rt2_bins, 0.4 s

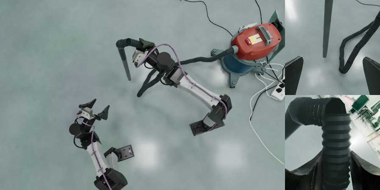R 470 -50 753, 86 50 10, 29 -65 70, 36. L 302 262 564, 73 -69 -1, -69 -73 0, 87. Camera 0 -2 1499, 28 2 -96, -31 -94 -11

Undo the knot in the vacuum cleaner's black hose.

0 129 131 128 127 127 127 255 129 128 128 126 127 127 0
